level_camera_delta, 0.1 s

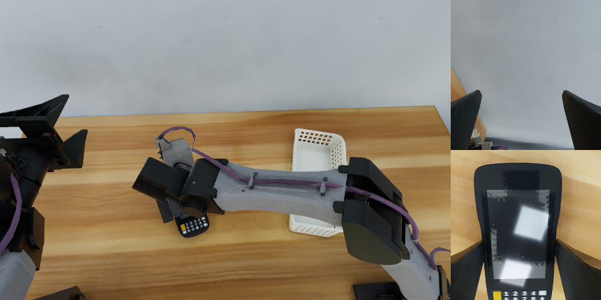R -61 689 285, -19 84 51, 93 -1 37, 73. L -266 476 358, 0 12 99, -7 -99 12, 87. Camera 725, 4 85 53, 100 -4 0

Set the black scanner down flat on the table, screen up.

R500510502500501501459 L500500500500500500499
